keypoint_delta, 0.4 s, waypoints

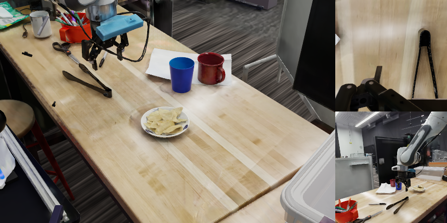R -190 596 1050, 1 100 4, -78 3 -62, 88. Camera 690, 0 60 80, 100 0 0

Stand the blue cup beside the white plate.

R608467514532497439487501545
